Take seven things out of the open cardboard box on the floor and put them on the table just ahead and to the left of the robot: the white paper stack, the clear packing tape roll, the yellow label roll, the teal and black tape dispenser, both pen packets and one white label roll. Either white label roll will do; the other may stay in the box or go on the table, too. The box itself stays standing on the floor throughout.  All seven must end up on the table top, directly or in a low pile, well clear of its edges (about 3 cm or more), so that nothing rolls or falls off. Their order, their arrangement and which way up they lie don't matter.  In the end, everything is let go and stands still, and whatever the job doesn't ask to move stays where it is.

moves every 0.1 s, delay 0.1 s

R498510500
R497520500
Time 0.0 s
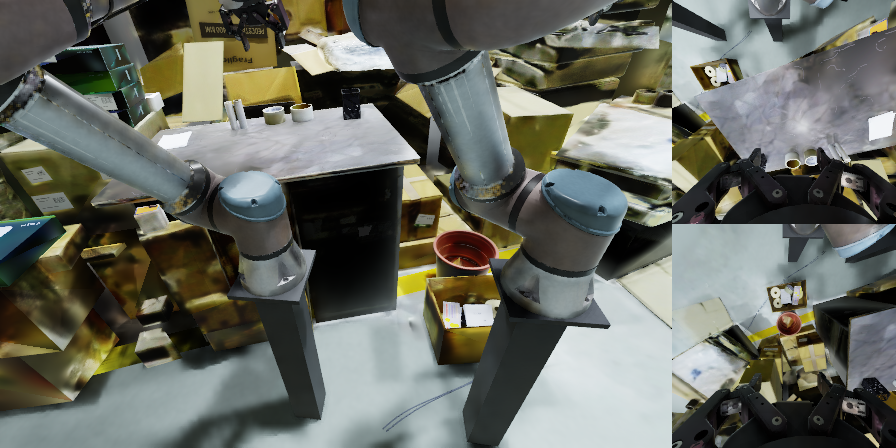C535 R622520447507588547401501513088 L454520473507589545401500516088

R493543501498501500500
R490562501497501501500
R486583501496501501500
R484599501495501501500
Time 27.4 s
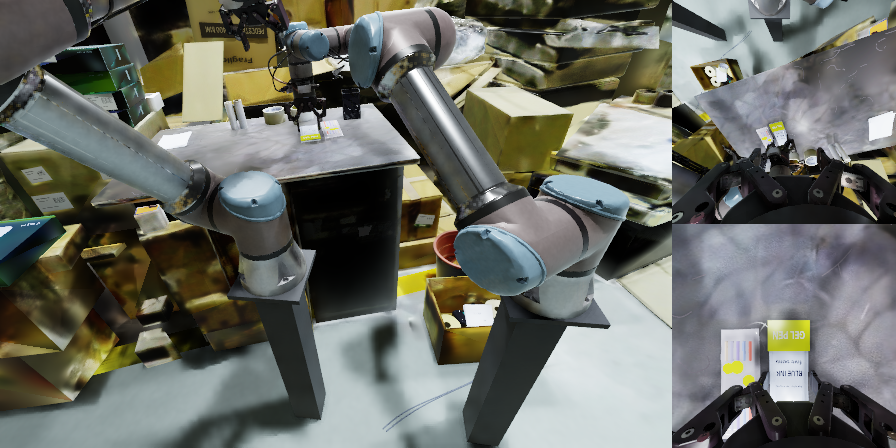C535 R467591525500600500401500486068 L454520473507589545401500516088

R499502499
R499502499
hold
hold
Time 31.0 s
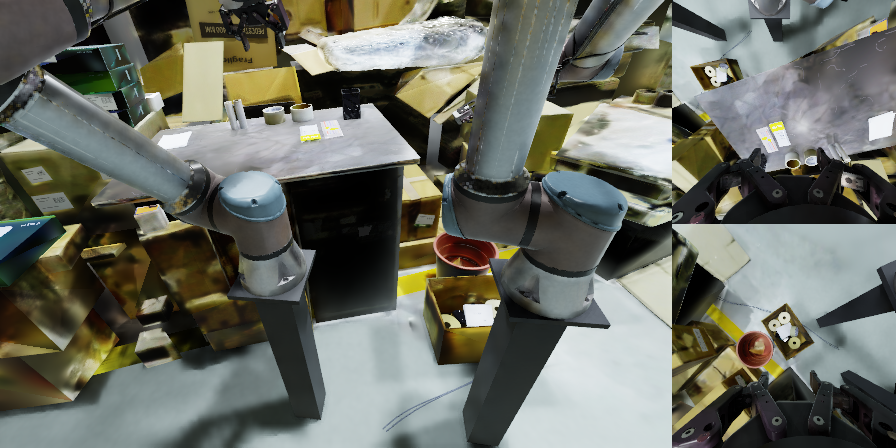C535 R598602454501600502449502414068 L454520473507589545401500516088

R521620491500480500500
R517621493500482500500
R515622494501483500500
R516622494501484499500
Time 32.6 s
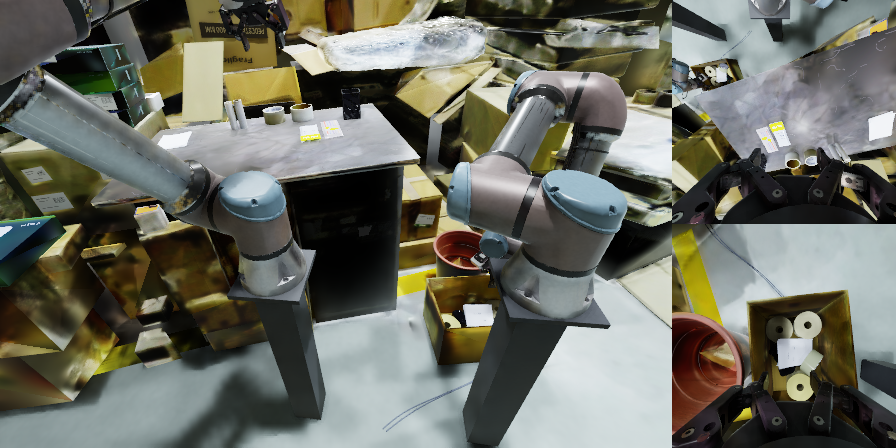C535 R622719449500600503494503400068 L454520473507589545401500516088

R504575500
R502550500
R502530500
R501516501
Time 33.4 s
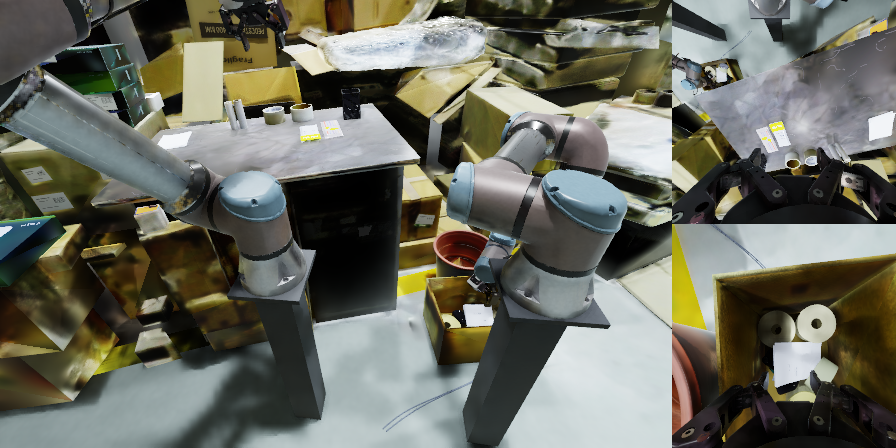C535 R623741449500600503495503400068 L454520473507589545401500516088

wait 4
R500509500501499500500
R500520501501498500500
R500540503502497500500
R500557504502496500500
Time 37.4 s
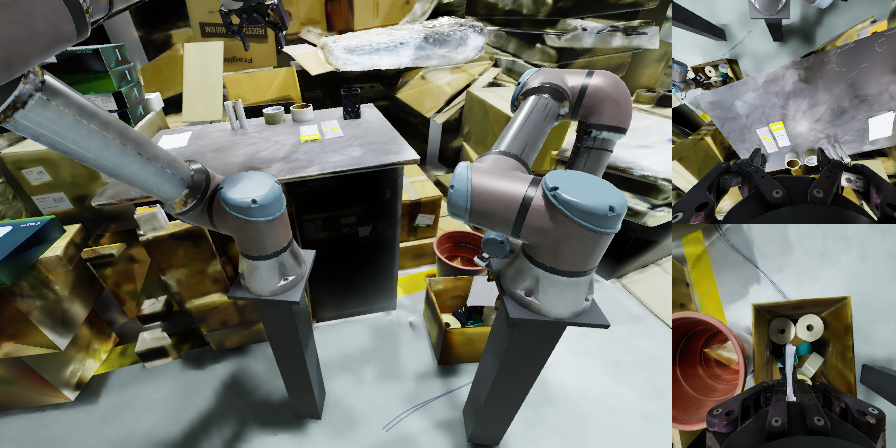C535 R623710449500600505498505400011 L454520473507589545401500516088

R497377497
R497379497
R497398497
R497417498
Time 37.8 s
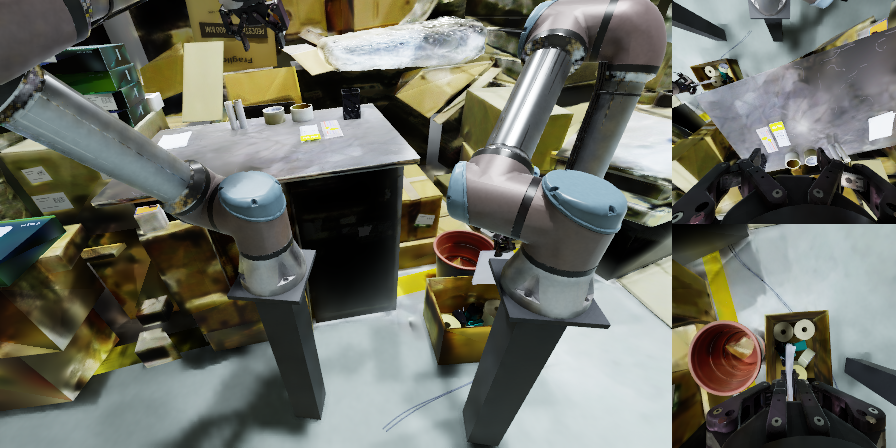C535 R623680449500600505498505400011 L454520473507589545401500516088

R497444498
R498466499
R499481499
R500491500
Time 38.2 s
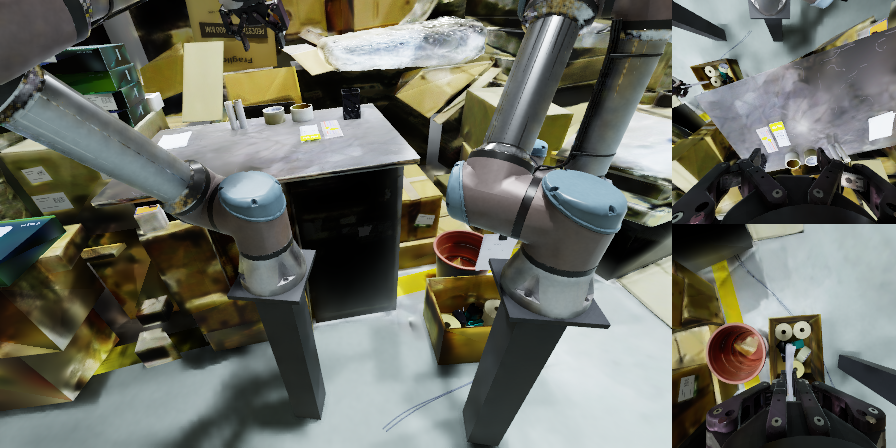C535 R622665449500600505498505400011 L454520473507589545401500516088

R500495500
R500498500
hold
hold
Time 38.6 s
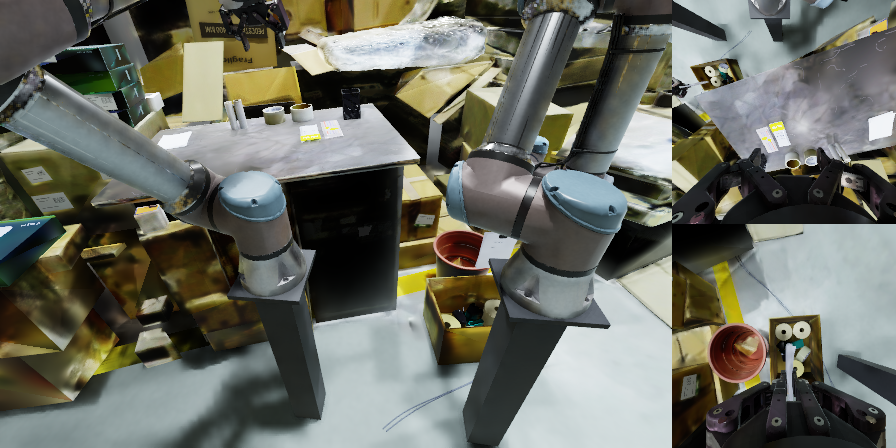C535 R622663449500600505498505400011 L454520473507589545401500516088

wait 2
R493490501500507500490
R486480502500514500490
R474457504499531501490
R465438505499545501490
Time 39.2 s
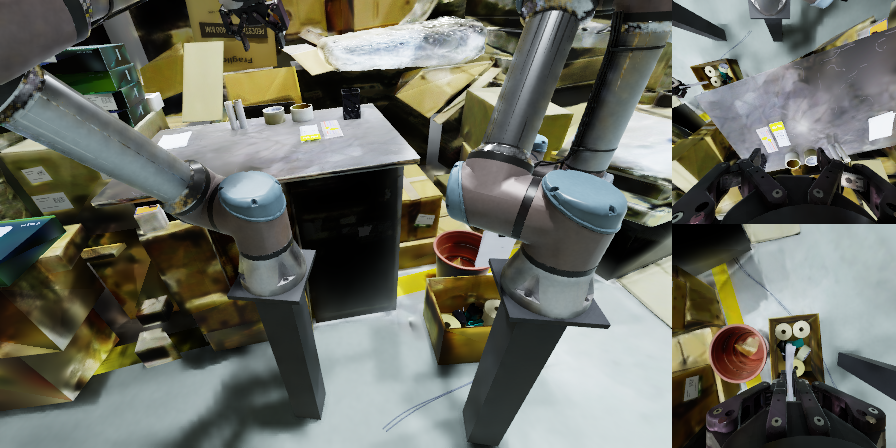C535 R621661449500600505493505400011 L454520473507589545401500516088

R460414505498541502490
R458396505497533503490
R462382503496523504490
R467373503496516505490
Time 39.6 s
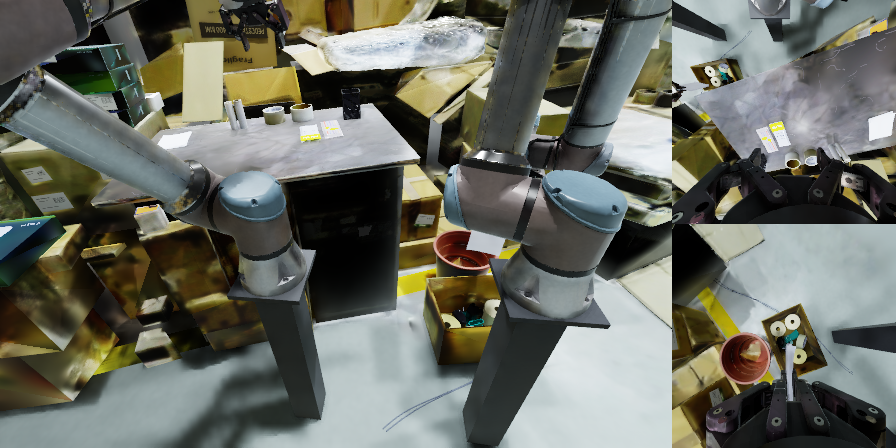C535 R612642450500600503462503408011 L454520473507589545401500516088

R473368501495512506490
R477365500495511507490
R479363499494511507490
R480361499494511508490
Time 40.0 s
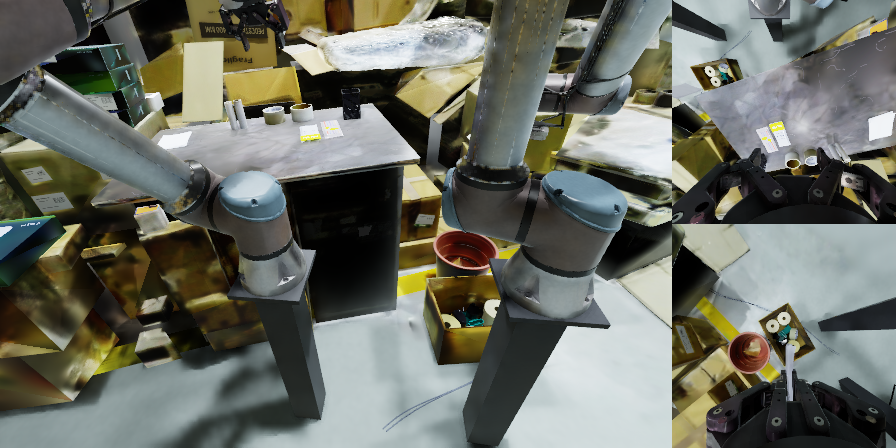C535 R606611452495600500451497413011 L454520473507589545401500516088

R474362501493512509490
R467364503493514510490
R452371508492515511490
R438378512491517512490
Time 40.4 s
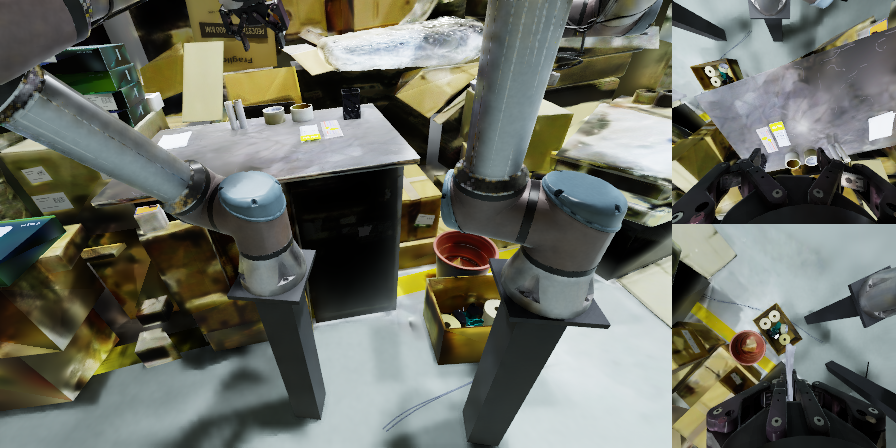C535 R600579453488599495443489419011 L454520473507589545401500516088

R419395518490518513490
R404409523489519514490
R390433529489519515490
R380452532489519514490
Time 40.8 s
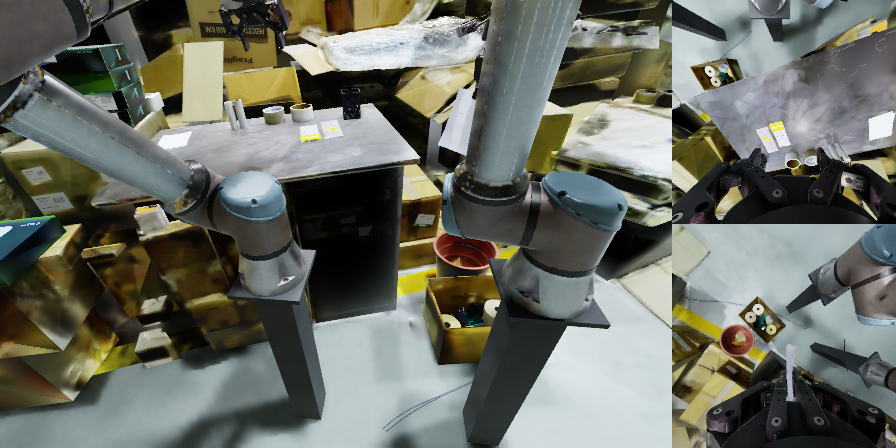C535 R582552457476597490434477429011 L454520473507589545401500516088

R373472535489518514490
R369487537490517513490
R367497538490516512490
R366504538491516512490
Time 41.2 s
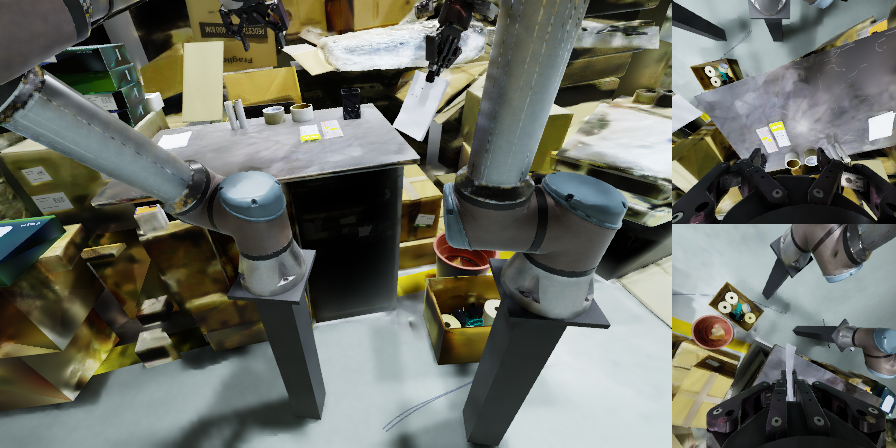C535 R553544465464592487427463442011 L454520473507589545401500516088

R366507538491515512490
R366509538491515511490
R366510538491514511490
R366510539491514511490
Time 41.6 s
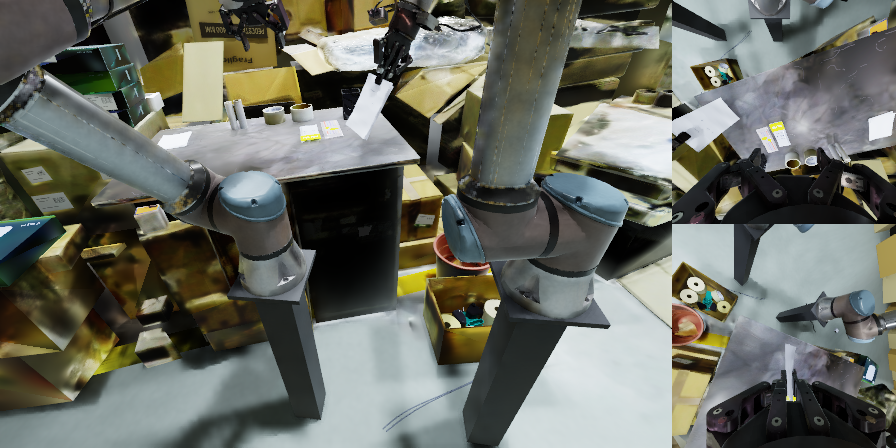C535 R521545475453587486424452455011 L454520473507589545401500516088

R366510539492514511490
R366511539492514510490
R366511538493513510490
R365511538493512510490
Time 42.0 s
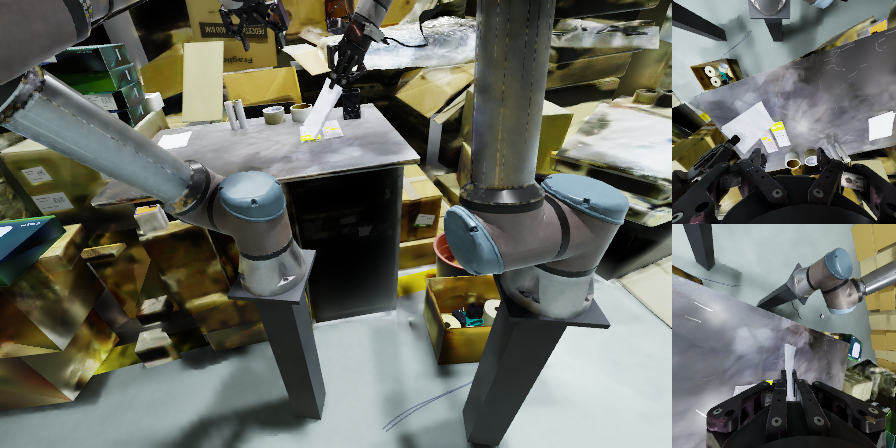C535 R489547484444582486424443468011 L454520473507589545401500516088

R365511538493512509490
R365511538493511509490
R366511538493510508490
R366512538494510508490
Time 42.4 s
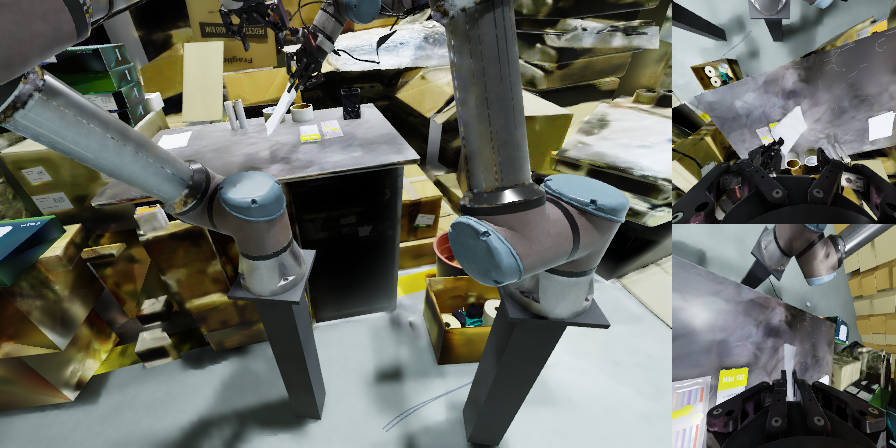C535 R457550494437577488426436479011 L454520473507589545401500516088

R380521538495509507490
R393530538495508506490
R441544531497505504490
R484556524498503503490
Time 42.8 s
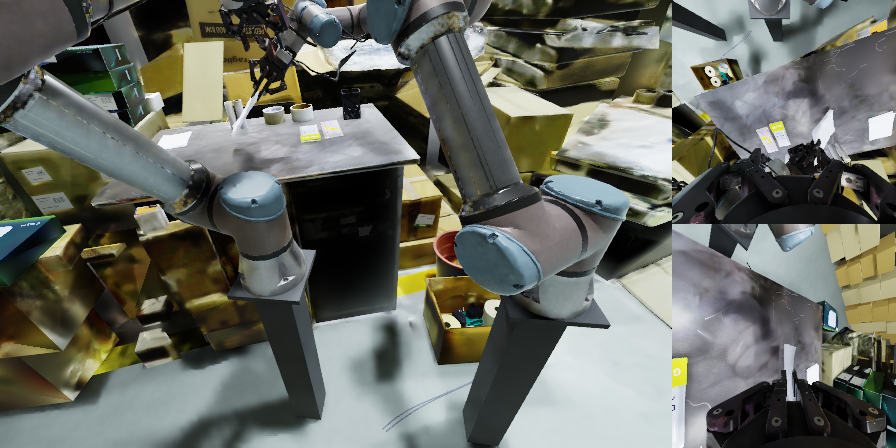C535 R428554503432572490429431487011 L454520473507589545401500516088

R519562517
R540565513
R547566510
R545562507
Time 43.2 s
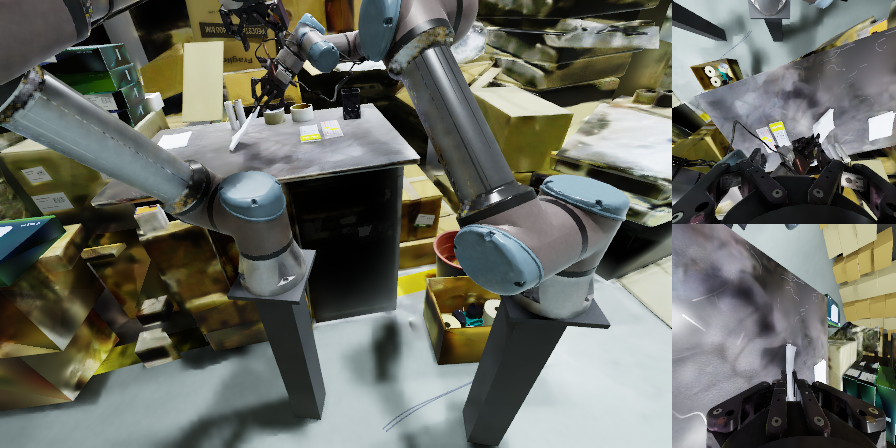C535 R428568508430571490430430490011 L454520473507589545401500516088

R539554505
R534549505
R524536503500500500522
R516524502500500500522
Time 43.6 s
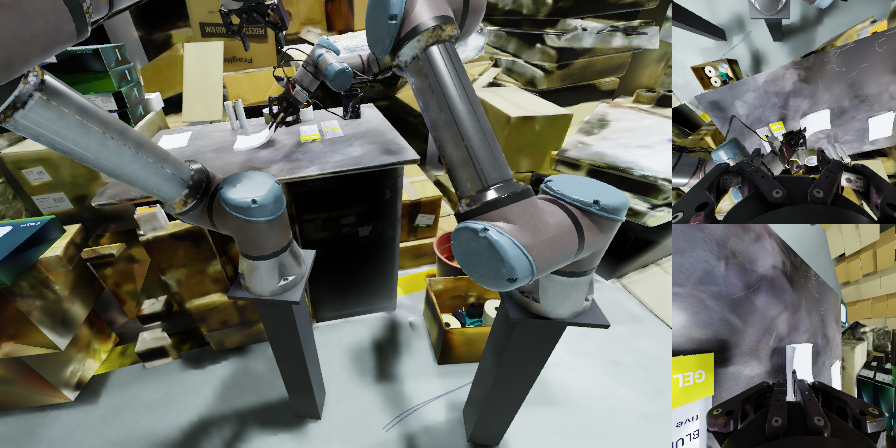C535 R437582510430571490430429490011 L454520473507589545401500516088

R509514501499500500522
R505509501499500500522
R502505501499500500513
R501504501
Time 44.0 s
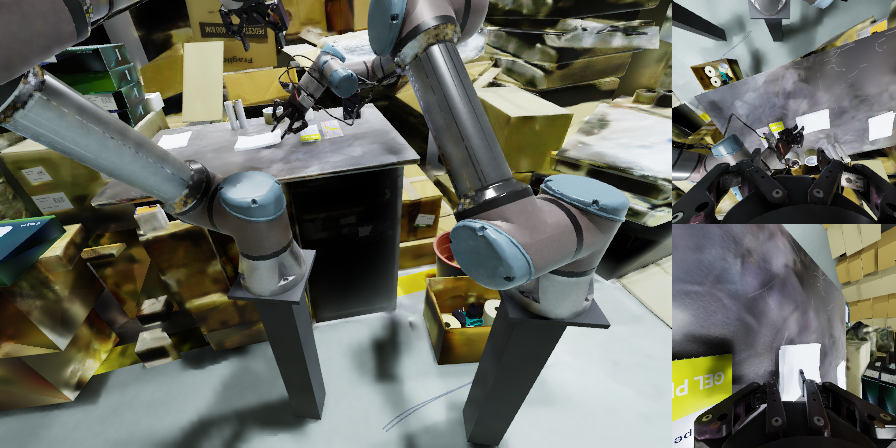C535 R440586510430571490430429490033 L454520473507589545401500516088

R501503501
hold
hold
hold
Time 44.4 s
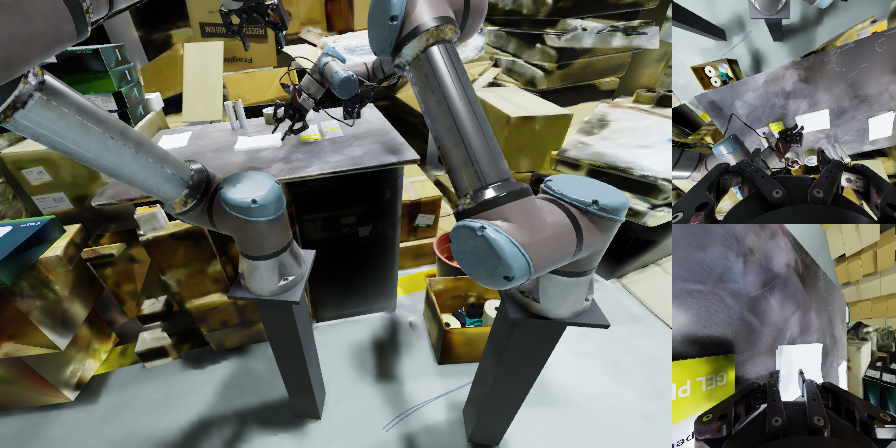C535 R440587510430571489430429490032 L454520473507589545401500516088

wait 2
R507495501
R515492502
R531482503
R544472503
R566468494501499499500
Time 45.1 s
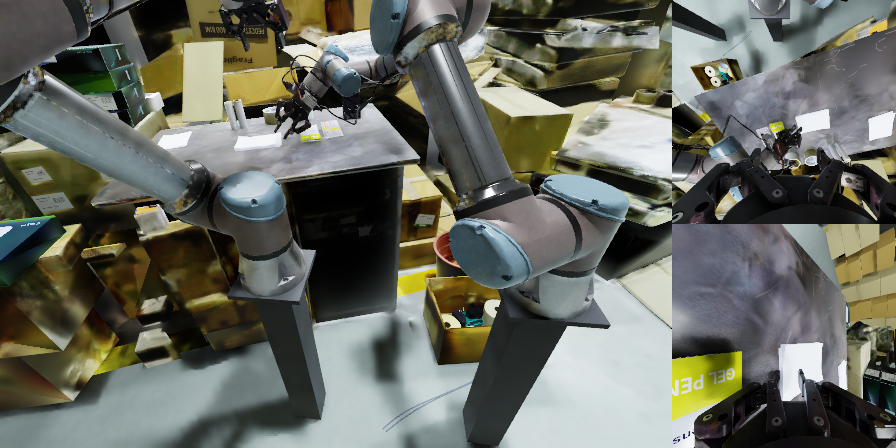C535 R444585511430571489430429490032 L454520473507589545401500516088

R584467485
R598472473501497498508
R607478462502496498508
R611483455502495497508
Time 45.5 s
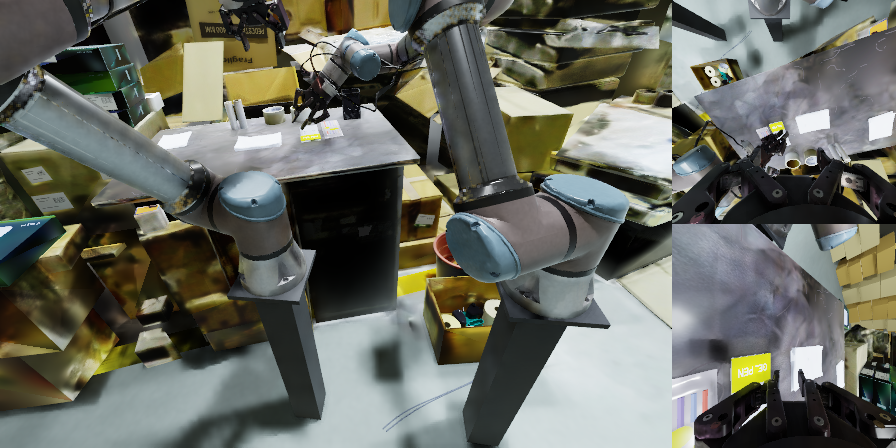C535 R462578509431571489429430489032 L454520473507589545401500516088

R613487451502494497508
R614489448502493496500
R614490447502492496500
R614491446503491496506
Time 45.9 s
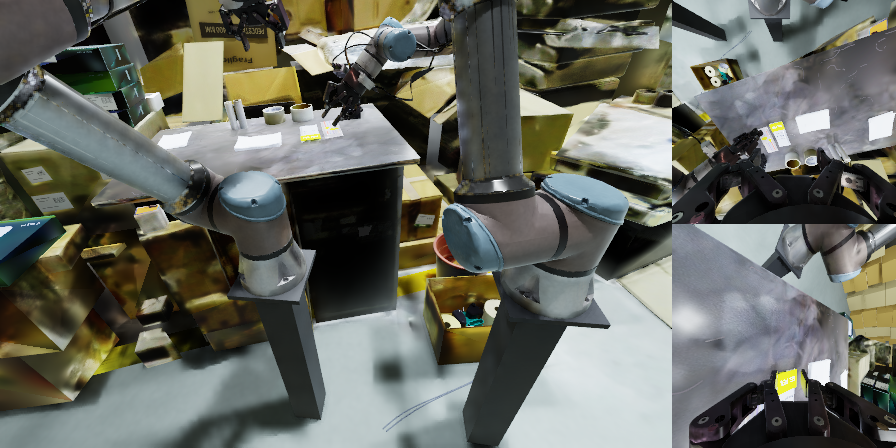C535 R490574498433573487428432484040 L454520473507589545401500516088

R614491446503491495506
R614491446503491495506
R614491446503490495506
R614491446503490495500
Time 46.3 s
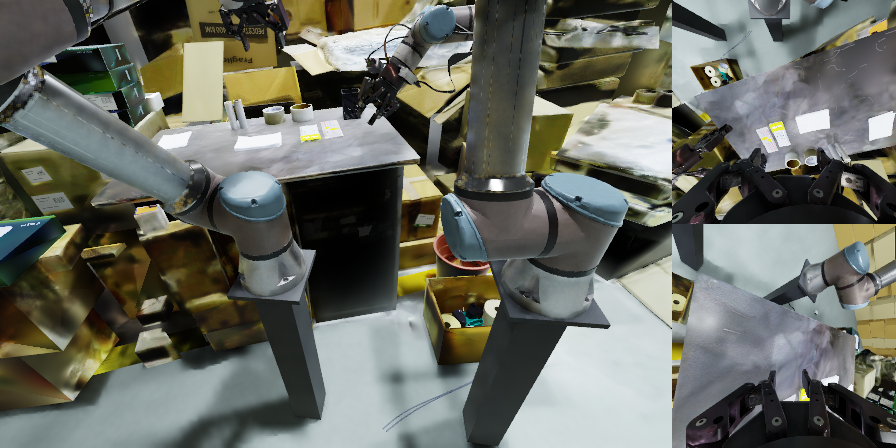C535 R518572486437576484427435478045 L454520473507589545401500516088

R614490446503490495500
R614493446503489495508
R614495446503489494508
R613505447504488494508
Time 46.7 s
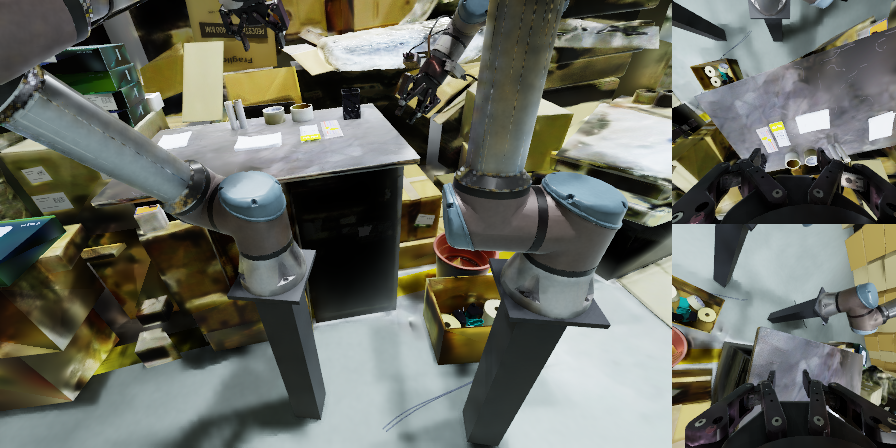C535 R546570474442579481427439470046 L454520473507589545401500516088

R612514447504487493508
R607531449504486493500
R603546451504485492500
R591566457504485492507
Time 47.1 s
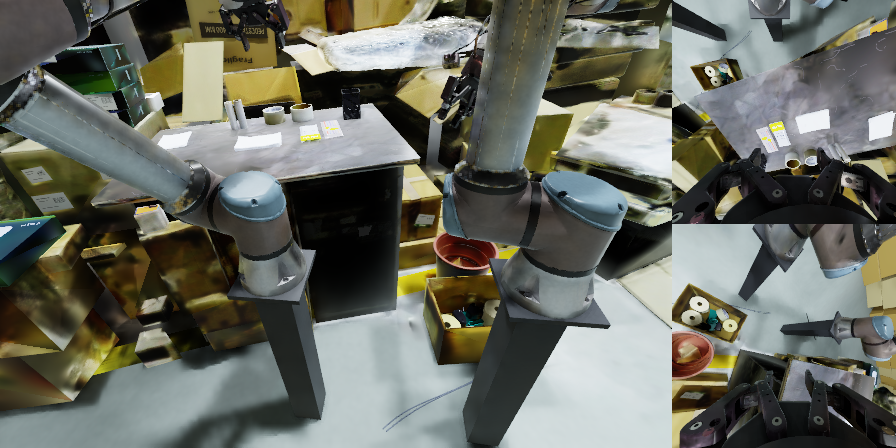C535 R573573462449583478427444460054 L454520473507589545401500516088

R581581462505484492507
R566596469504485492507
R553607475504486493507
R539614481504487493500
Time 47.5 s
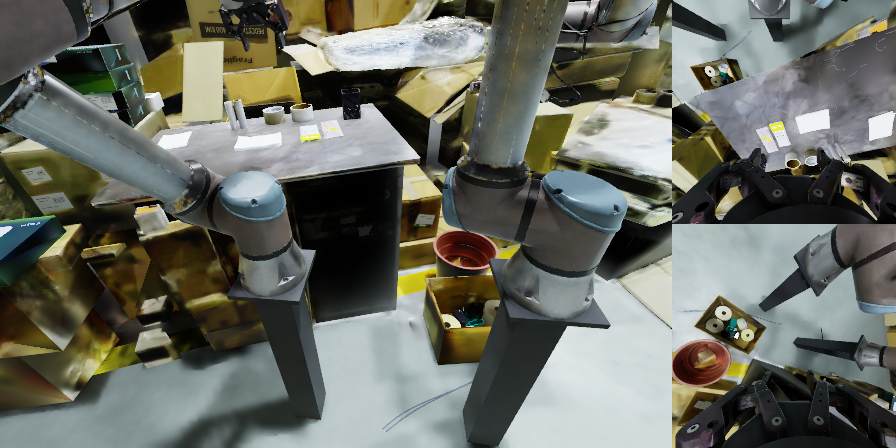C535 R593591453457587476430451449060 L454520473507589545401500516088

R529619485504488493500
R521622488503488494507
R517623490503489494507
R514624491503490494507
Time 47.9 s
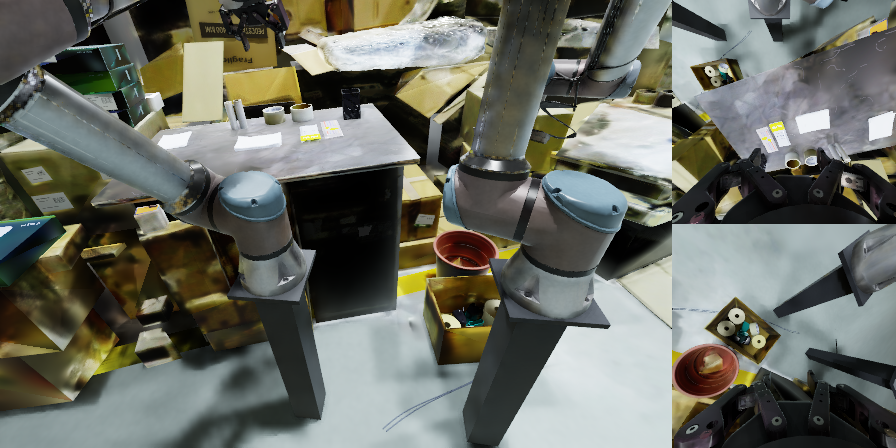C535 R602619450465590474433457440061 L454520473507589545401500516088

R514624492503490495507
R515624491503491495500
R516624490503491495500
R520623489502491495500
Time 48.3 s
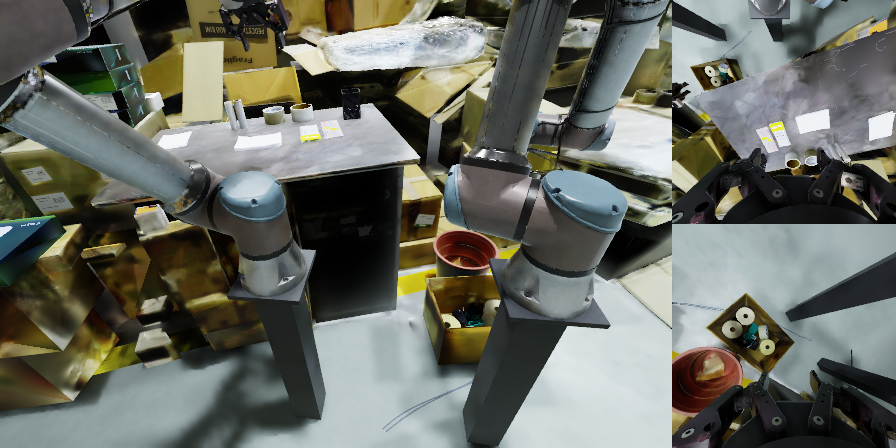C535 R606650449471592474436461433068 L454520473507589545401500516088

R522623488502492495500
R527622487502492496500
R531621486502492496500
R531620483502493496500
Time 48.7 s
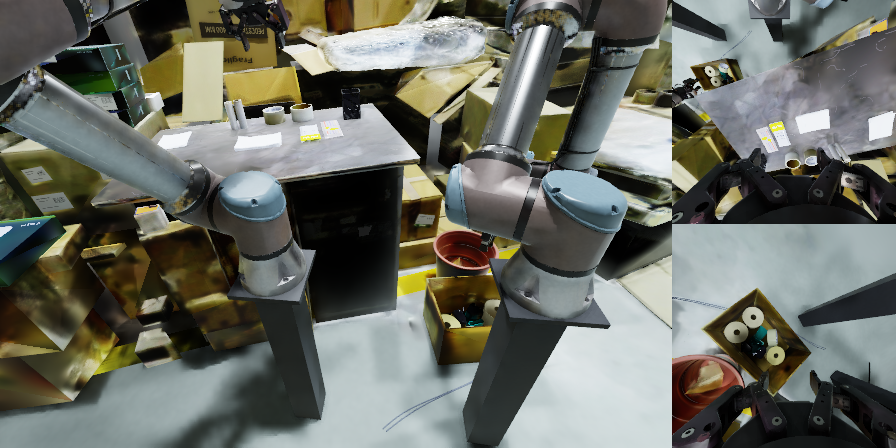C535 R611679447476594474440465428068 L454520473507589545401500516088

R529620481502493496500
R519621477502495497500
R510621475501497498500
R498616473
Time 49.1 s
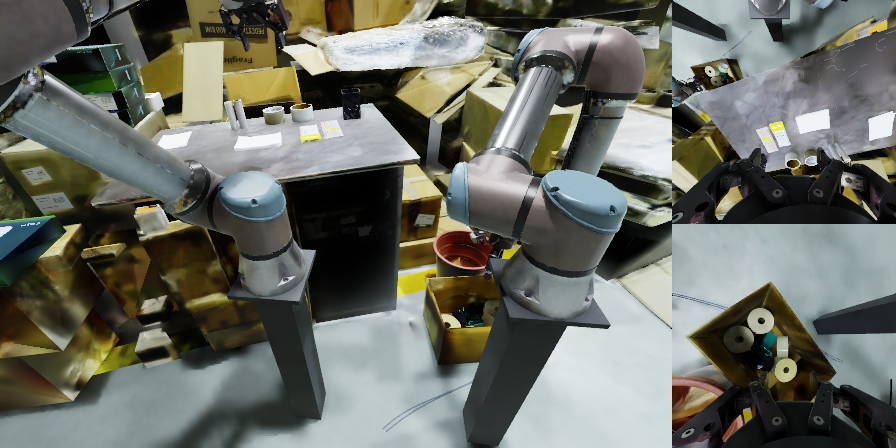C535 R618708443480595475443468424068 L454520473507589545401500516088

R490610472
R488590475
R488572479
R491547486
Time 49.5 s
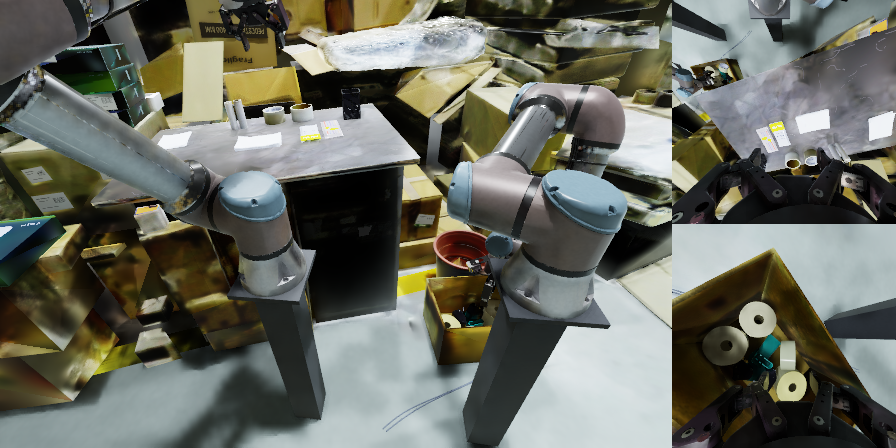C535 R617735437481595475443469424068 L454520473507589545401500516088

R494528491
R497515495
R499507497
R500503499
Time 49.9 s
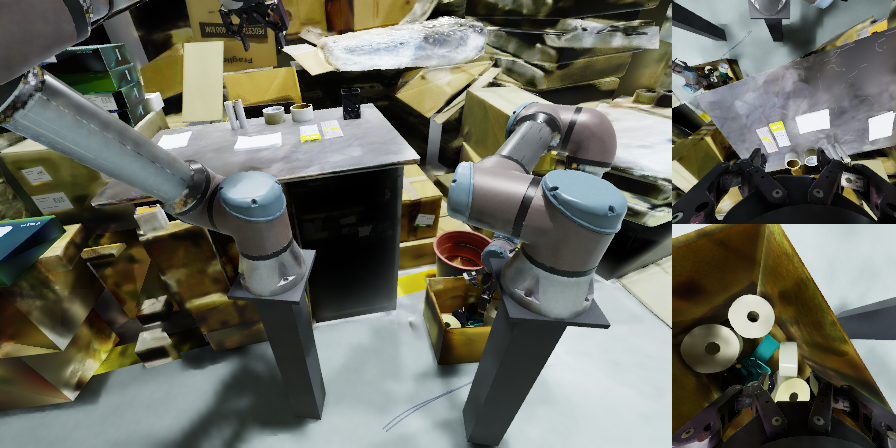C535 R616744434481595475443469424068 L454520473507589545401500516088

hold
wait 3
R498509496
R496518493500501501500
R493536488
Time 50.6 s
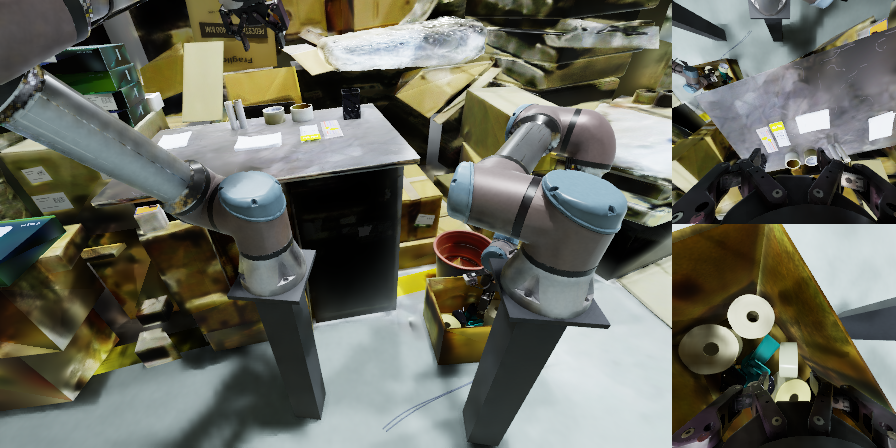C535 R616745434481595475443469424068 L454520473507589545401500516088

R490551484499502501500
R489554484
R489551485
R491542488
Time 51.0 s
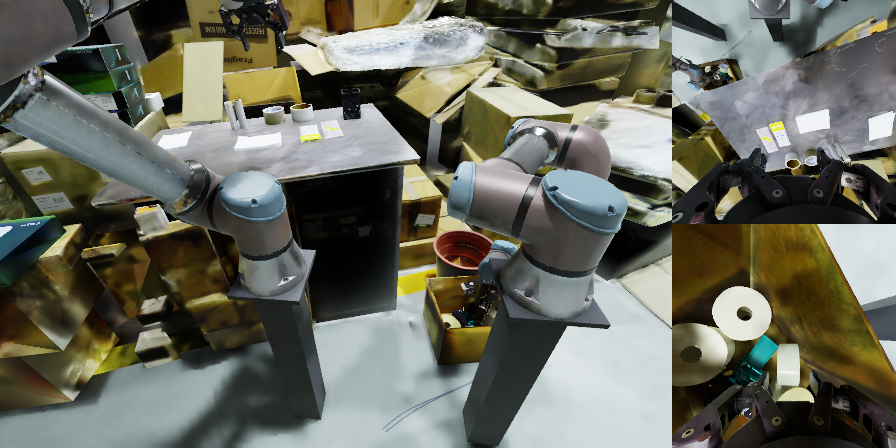C535 R614755430481595474443468424068 L454520473507589545401500516088

R493534490
R495524493
R496516495
R498509498500500500460
